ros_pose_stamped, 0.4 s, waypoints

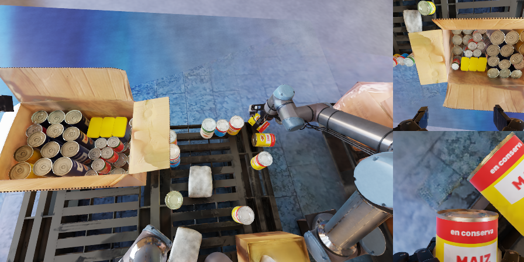R 582 -279 176, -1 0 -100, -57 82 0, 73. L 397 488 848, 46 -18 -87, 15 98 -12, 88. Camera 208 215 1102, 38 -13 -92, -17 -98 7
right_pose: {position: {x: 0.5821, y: -0.2791, z: 0.1764}, orientation: {x: 0.299, y: -0.954, z: 0.000, w: 0.006}}
right_gripper: {position: 0.0729}
left_pose: {position: {x: 0.3971, y: 0.4879, z: 0.8481}, orientation: {x: 0.058, y: 0.966, z: -0.076, w: 0.241}}
left_gripper: {position: 0.0876}

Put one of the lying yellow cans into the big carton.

right_pose: {position: {x: 0.5773, y: -0.2479, z: 0.2664}, orientation: {x: 0.320, y: -0.947, z: -0.020, w: -0.021}}
right_gripper: {position: 0.0325}
left_pose: {position: {x: 0.4479, y: 0.4285, z: 0.7381}, orientation: {x: 0.208, y: 0.921, z: -0.263, w: 0.199}}
